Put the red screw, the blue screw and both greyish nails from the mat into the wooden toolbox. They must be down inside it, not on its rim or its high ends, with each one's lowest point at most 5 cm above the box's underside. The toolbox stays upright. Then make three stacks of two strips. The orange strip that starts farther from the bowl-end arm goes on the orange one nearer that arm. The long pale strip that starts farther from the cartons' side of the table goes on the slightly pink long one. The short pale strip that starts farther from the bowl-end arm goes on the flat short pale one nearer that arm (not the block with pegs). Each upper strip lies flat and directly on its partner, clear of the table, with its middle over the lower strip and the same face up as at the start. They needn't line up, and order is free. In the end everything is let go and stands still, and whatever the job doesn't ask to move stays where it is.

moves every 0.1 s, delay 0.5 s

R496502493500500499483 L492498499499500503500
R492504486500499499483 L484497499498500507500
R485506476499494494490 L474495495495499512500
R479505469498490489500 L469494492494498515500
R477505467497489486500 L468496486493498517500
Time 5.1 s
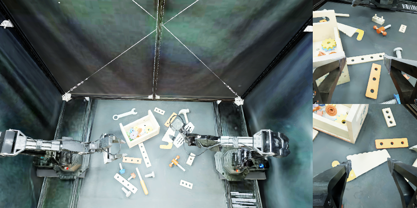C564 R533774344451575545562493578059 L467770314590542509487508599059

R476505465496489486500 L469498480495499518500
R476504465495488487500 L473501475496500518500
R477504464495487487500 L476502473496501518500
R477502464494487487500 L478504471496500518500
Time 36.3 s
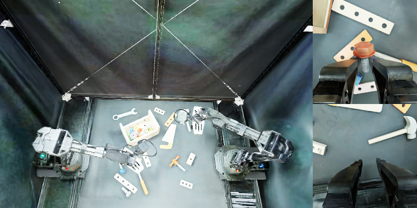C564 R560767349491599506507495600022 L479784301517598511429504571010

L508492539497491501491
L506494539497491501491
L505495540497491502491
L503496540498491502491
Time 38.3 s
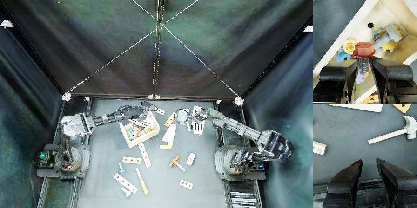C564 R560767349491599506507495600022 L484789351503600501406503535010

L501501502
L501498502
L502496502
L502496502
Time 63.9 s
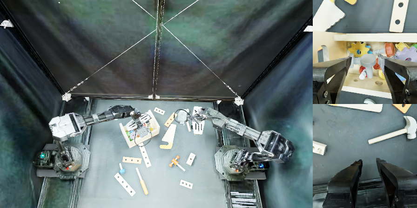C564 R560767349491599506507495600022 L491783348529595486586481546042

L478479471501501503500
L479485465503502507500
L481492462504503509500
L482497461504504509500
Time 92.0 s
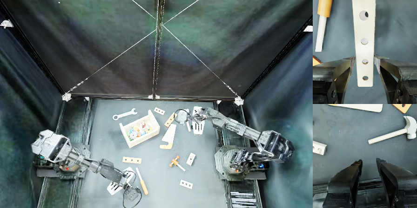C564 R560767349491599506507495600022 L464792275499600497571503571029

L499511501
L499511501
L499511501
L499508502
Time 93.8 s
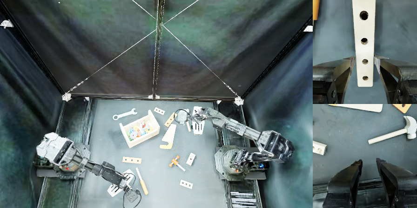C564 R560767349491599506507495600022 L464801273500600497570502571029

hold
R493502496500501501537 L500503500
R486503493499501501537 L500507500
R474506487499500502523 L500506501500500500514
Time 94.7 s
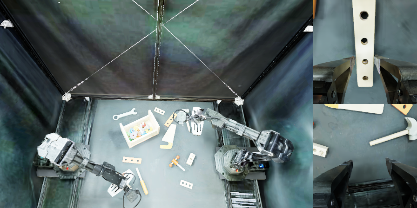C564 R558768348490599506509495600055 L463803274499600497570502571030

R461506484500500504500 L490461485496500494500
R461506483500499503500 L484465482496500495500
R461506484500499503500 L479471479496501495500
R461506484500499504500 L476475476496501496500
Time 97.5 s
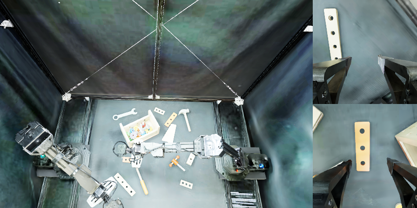C564 R477793309473596499507503600058 L448781260509599489571501571042

R494496497500500503500
R496497498
R496498497
R497500497
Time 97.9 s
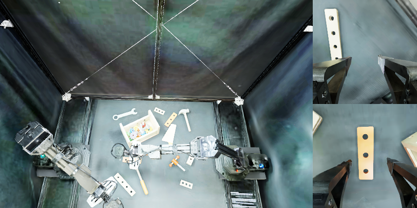C564 R474798308473596499507503600058 L448781260510599489570501571042

R498498497
R499495498
R499493498
R499493497
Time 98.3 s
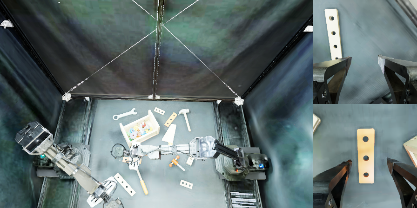C564 R473800308472596499507503600058 L448781260510599489570501571042

R499493497
R499493497
R498492497
R499492497
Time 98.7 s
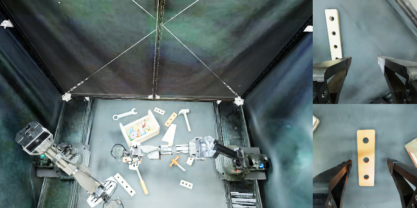C564 R473801308472596499507503600058 L448781260510599489570501571042

R499492497
R499492497
R498492497
R498492497
R498492498
R498492498
R498492498
R499493498
R498492498
R499493499
R498494500
R498494500
R498494500
R498494500
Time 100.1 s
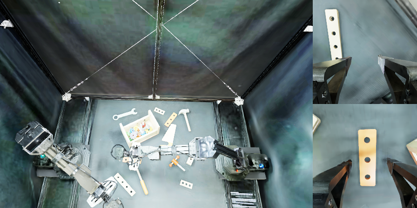C564 R473801307472596499507503600058 L448781260510599489570501571042

R498494500
R498494500
R499496500
R499496500
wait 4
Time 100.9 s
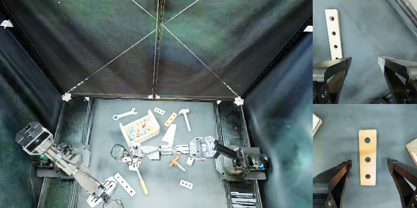C564 R473800307471596499507503600058 L448781260510599489570501571042

R501503500
R502506499
R502508499
R502509500
R502512500
R502512501
R503515501
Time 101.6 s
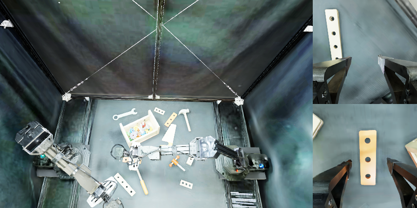C564 R473800307471596499507503600058 L448781260510599489570501571042

R504518501
R504520501
R504521501
R505520501
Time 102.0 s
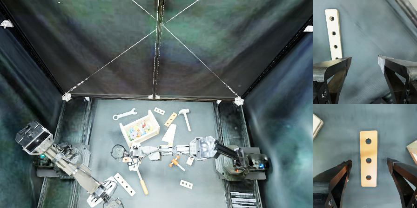C564 R472801307469595499507503600058 L448781260510599489570501571042

R505520501
R505521501
R505519501
R504519501
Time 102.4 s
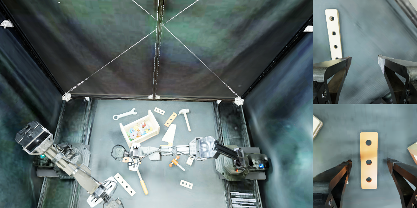C564 R472802307468595499507503600058 L448781260510599489570501571042

R504520501
R505522501
R500500500500500500500
R500500500
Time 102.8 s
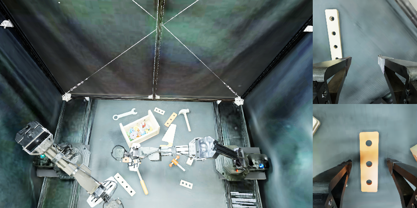C564 R472804307468595499507503600058 L448781260510599489570501571042

hold
hold
hold
hold
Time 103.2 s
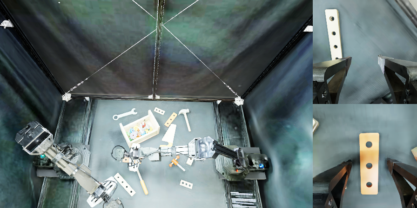C564 R472805307468595499507503600058 L448781260510599489570501571042

hold
R500502500
R500503500
R501503500
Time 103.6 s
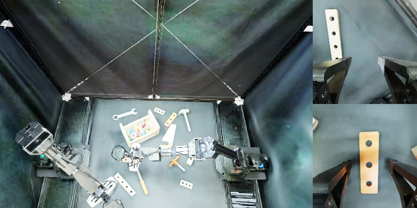C564 R472805307468595499507503600058 L448781260510599489570501571042

R501502500
R501503500
R501503500
R501503500
R500502500
R501503500
R501504500
R501503500
R501503500
R501503500
R501503500
R501503500
R501503500
R501503500
R501503500
R501502500
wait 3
R501501500500500500460
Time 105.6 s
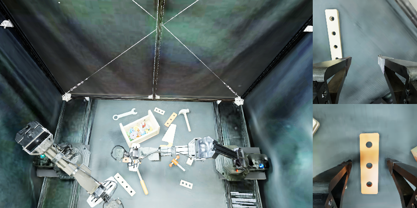C564 R472805307468595499507503600058 L448781260510599489570501571042

R500503500500500500460
R500502500500500500460
R501503500500500500470
R502503500500500500470
R501503500500500500470
R502503500
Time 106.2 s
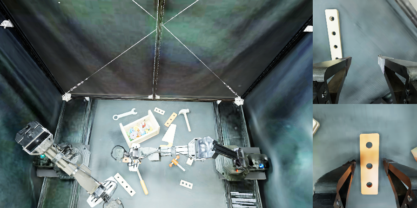C564 R471805307468595499507503600037 L448781260510599489570501571042

R503503500
R503503500
R502503500
R500500500
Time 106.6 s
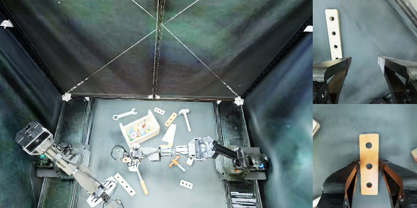C564 R471805307467594499507503600030 L448781260510599489570501571042

hold
hold
hold
hold
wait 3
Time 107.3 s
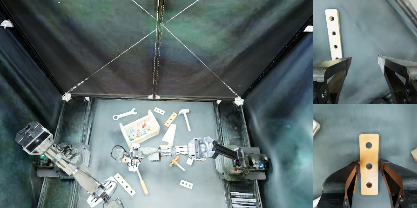C564 R471805307467594499507503600030 L448781260510599489570501571042

hold
R501492500
R502484501
R507473503
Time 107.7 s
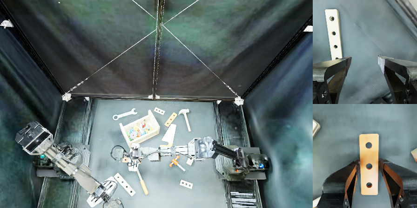C564 R471805307467595499507503600030 L448781260510599489570501571042

R510461505
R517457509
R524459512
R529466517500497502490
R532472521501494501490
R535478522501491501490
R536482521500489500490
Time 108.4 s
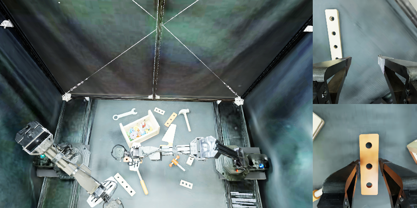C564 R474799306469595499507503600030 L448781260510599489570501571042

R537485521500489500490
R538488521500489499490
R537490521500489500490
R538492522499489500490
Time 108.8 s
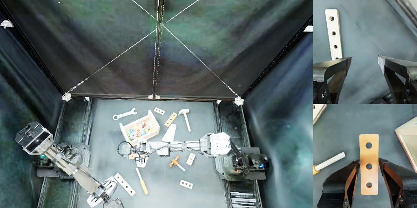C564 R483790310469595497500503600030 L448781260510599489570501571042

R538494522499489500490
R537495523499490500490
R537497524500489500490
R537498524499489499490
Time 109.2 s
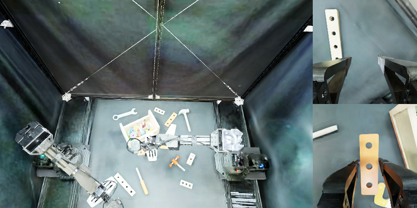C564 R495786316471595493484502599030 L448781260510599489570501571042

R536500526499489499490
R535501527499490500490
R533502530499489500490
R531503530499489499490
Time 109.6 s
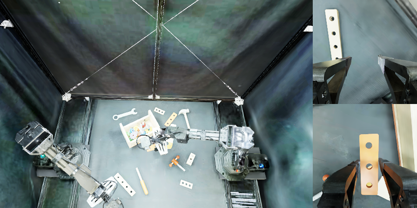C564 R507784323473596489468502595030 L448781260510599489570501571042

R528504532498489499490
R526505533498490500490
R522506535498490500490
R519508536498489499490
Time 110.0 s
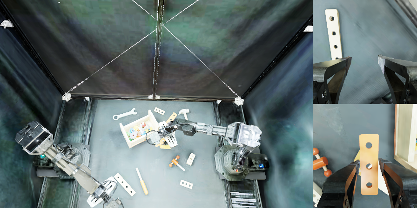C564 R517784331475596485453501588030 L448781260510599489570501571042

R513506538498489500490
R511506539498489500490
R509508540497489501490
R508509540497489501490
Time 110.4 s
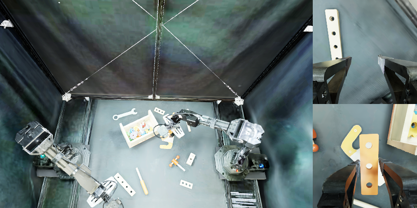C564 R525784342477596482439501579030 L448781260510599489570501571042

R506514539498491501490
R505516534498493501490
R504513523499496500490
R503514515
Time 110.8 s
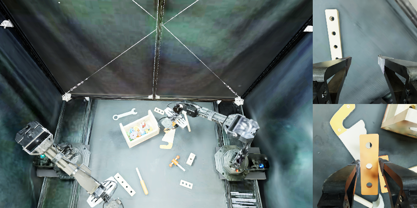C564 R529786355481596477427502569030 L448781260510599489570501571042

R502516511
R503517510
R503515510
R504511508
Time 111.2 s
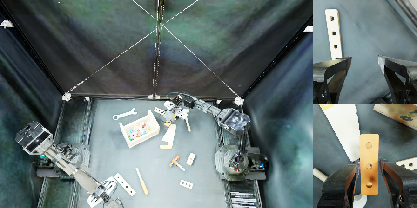C564 R530791367483595474420502560030 L448781260510599489570501571042

R503509506
R503508505
R503509504
R504509503
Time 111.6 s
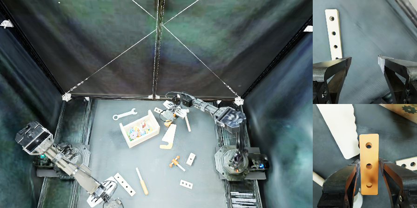C564 R530796370484595474419503558030 L448781260510599489570501571042

R504510502
R505508501
R506505501
R506503501
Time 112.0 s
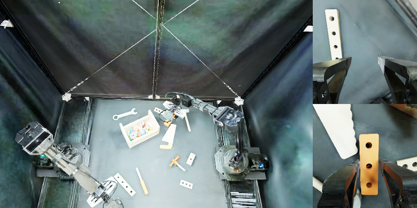C564 R530799371484595474419502558030 L448781260510599489570501571042

R506503500
R507503500
R506503500
R507503500
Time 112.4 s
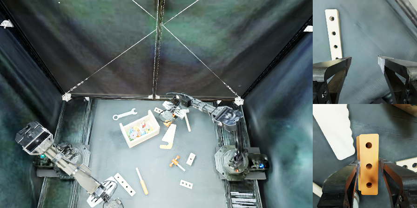C564 R529801371483595475419501558030 L448781260510599489570501571042

R507503500
R507503500
R507503500
R507503500
R505503500
R503502499
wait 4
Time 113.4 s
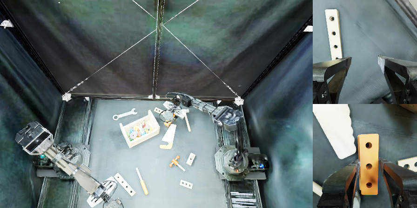C564 R530801372483595474419502559030 L448781260510599489570501571042

R500503500
R501507500
R500506500500500500514
R500503500500500500514
R500502500500500500512
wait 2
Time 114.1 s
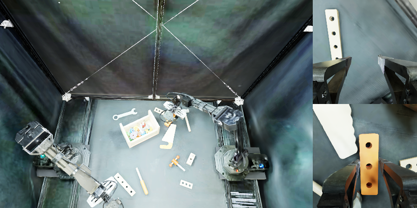C564 R531802371484595473419503559030 L448781260510599489570501571042

hold
hold
R500493500500503500500
R500486501500507499500
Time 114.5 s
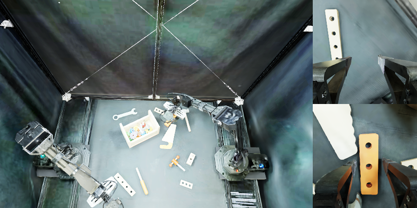C564 R531803371483595473419502559042 L448781260510599489570501571042

R500476501501513498516
R499468502503517497516
R498464503503519497509
R496465502503520498500
R494465502503519498500
R492465503504519499500
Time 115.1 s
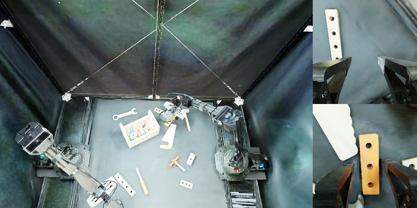C564 R531802371483595473423504563046 L448781260510599489570501571042

R486467508504518499500
R480468512504518500500
R476475516504519501500
R473482518504519501500
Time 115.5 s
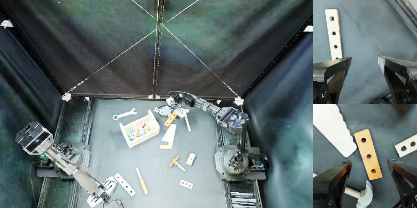C564 R532793373482596479442506581058 L448781260510599489570501571042

R472493518503519501500
R471498518503519501500
R473506518503519502500
R473509517503519502500
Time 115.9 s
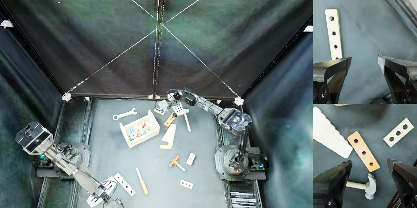C564 R530784376480597486464506593058 L448781260510599489570501571042

R478514514503519503500
R480517511503519503500
R484517508503518504500
R488518504502515503500
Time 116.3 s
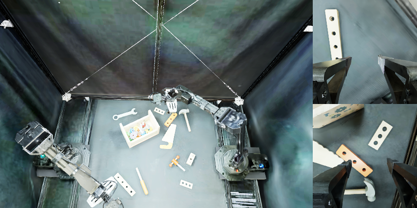C564 R523783383477597493490504599058 L448781260510599489570501571042

R491516502502512502500
R493509500502507501500
R494506498502506502500
R494506498502506502500
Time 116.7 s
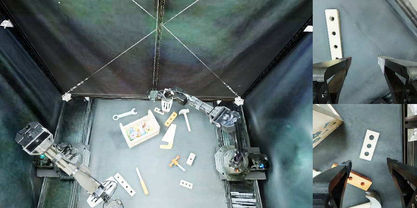C564 R517789388474597501515503599058 L448781260510599489570501571042

R494506498501506502500
R494505498501505502500
R495506498501505501500
R495506498502505502500
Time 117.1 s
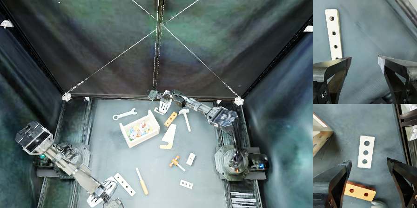C564 R516795390473596506529502596058 L448781260510599489570501571042

R494505497501504501500
R494501497
R495498498
R495498498
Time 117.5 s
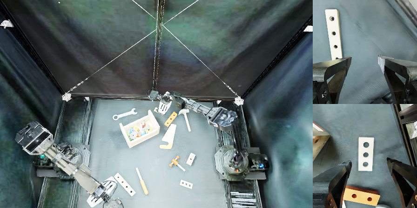C564 R516798390472596508537503593058 L448781260510599489570501571042

R495498498
R495497498
R495497498
R494496499
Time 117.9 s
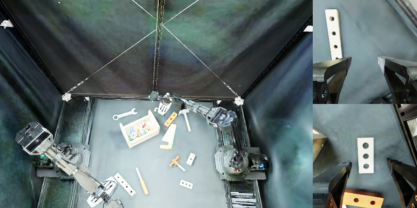C564 R516800390472596509541503591058 L448781260510599489570501571042

R495496499
R496497499
R497497500
R497497501
R497497500
R497497500
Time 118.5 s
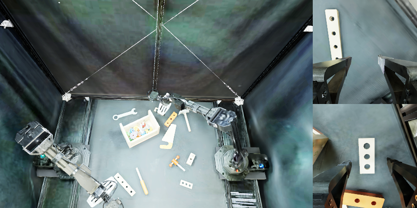C564 R516800389472596509541503591058 L448781260510599489570501571042

R497497500
R497497500
R497497500
R498497501
R498497501
R498497501
R498497501
R498497501
R498497501
R498497501
R499497502
R499497502
R499497501
R499498500
R499501501
R498504500
R499506501
R500509500
R500511499
R500512498
R502514498
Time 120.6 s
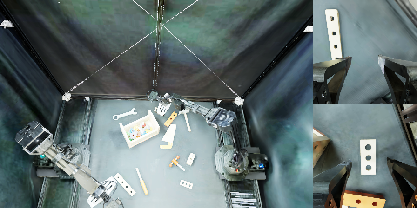C564 R515800389472595510541503591058 L448781260510599489570501571042

R502515497
R503513497
R503513496
R504515496
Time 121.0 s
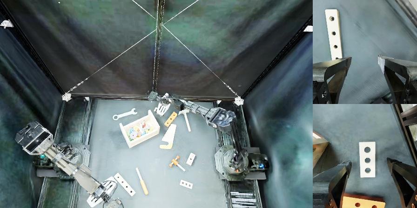C564 R514801390471595511541502591058 L448781260510599489570501571042

R504516496
R504517496
R504513496
R500500500500500500500
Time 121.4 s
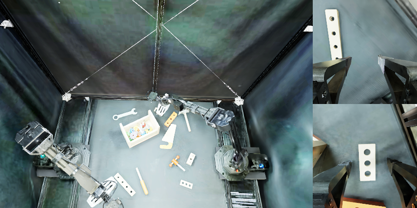C564 R514803390470595511541502591058 L448781260510599489570501571042

R500500500
hold
hold
hold
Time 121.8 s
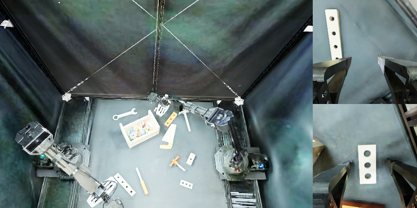C564 R514805390470595512542502591058 L448781260510599489570501571042

hold
hold
hold
hold
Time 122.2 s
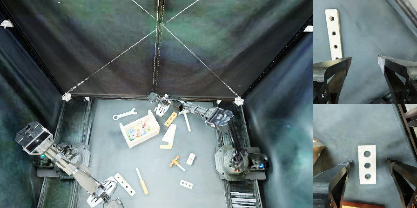C564 R513805390470595512542502591058 L448781260510599489570501571042

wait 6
R500501500500500500460
R500501500500500500460
R501502500500500500460
R501501501500500500472
R501501501500500500472
R501501501500500500472
hold
hold
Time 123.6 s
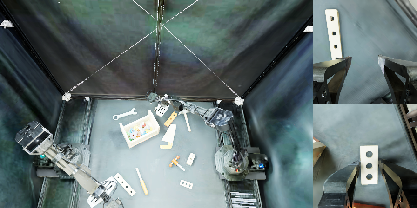C564 R513805390470595511541502591029 L448781260510599489570501571042

R501501501
R501502501
R500500500
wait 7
R502492500
R503483500500499500490
R508471497
R511459497
R515457490
R518462484
R520469477501499500490
R519473471
